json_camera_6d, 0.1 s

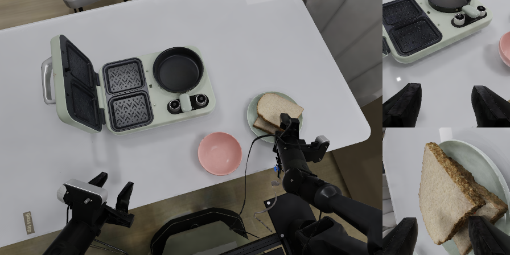R 272 -4 731, 9 -62 78, -3 78 62, 49. L -174 129 556, 25 -50 83, 94 32 -9, 49. Camera 763, -1 -31 -95
{"right": {"position": [0.272, -0.004, 0.731], "rotation": [0.996, 0.076, -0.050, -0.029, 0.783, 0.621], "gripper": 0.049}, "left": {"position": [-0.174, 0.129, 0.556], "rotation": [0.217, -0.805, -0.552, 0.945, 0.315, -0.090], "gripper": 0.049}}

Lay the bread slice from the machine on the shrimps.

{"right": {"position": [0.271, 0.012, 0.716], "rotation": [0.995, 0.090, -0.037, -0.049, 0.794, 0.607], "gripper": 0.050}, "left": {"position": [-0.174, 0.129, 0.556], "rotation": [0.216, -0.805, -0.553, 0.945, 0.315, -0.089], "gripper": 0.049}}
